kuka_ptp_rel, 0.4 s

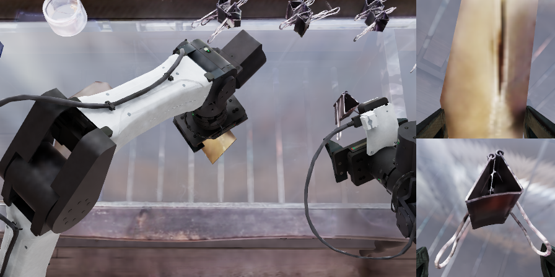R joints 9 87 11 37 -12 -9, 299 -226 21, 72 33 -61, 41 -91 -1, 92. L joints -43 128 95 -57 0 -77, 308 21 15, 1 0 -100, 56 -83 1, 61. Camera -1 -7 864, 33 4 -94, 1 -100 -4

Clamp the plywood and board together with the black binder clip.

R: PTP_REL {A1 0.20, A2 -0.09, A3 0.13, A4 -0.14, A5 0.25, A6 0.11}
R: GRIP(91.6)
L: PTP_REL {A1 1.85, A2 -4.92, A3 -0.83, A4 -3.83, A5 -0.38, A6 7.21}
L: GRIP(50.5)
